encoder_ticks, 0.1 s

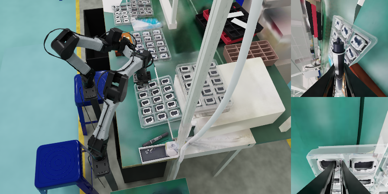R joints 50 140 121 -68 6 -32, 324 132 25, 11 -2 -99, 98 -14 11, 16. L joints 29 70 27 10 10 90, 321 370 112, 81 24 -54, -48 -27 -83, 19. Camera 124 -696 1204, 13 53 -84, 97 -25 0
2617,3638,3420,1277,2111,1687,16,2372,2843,2352,2158,2161,3070,19

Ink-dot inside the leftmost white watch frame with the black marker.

2616,3639,3421,1271,2111,1687,15,2377,2856,2338,2171,2170,3063,0
